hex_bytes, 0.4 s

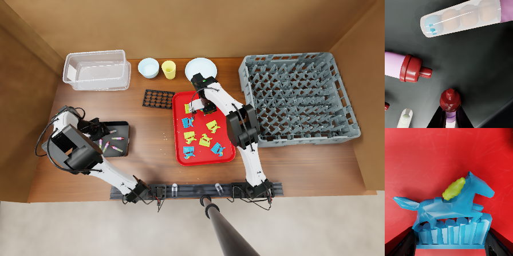R 93 877 397, 17 98 6, -27 -1 96, 54. L -438 873 258, 27 96 10, -35 0 94, 10. Camera 895, 0 95 31, 100 0 0

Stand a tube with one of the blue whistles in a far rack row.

7D98276A277A8A685A91277C82068F6F283F92BF76
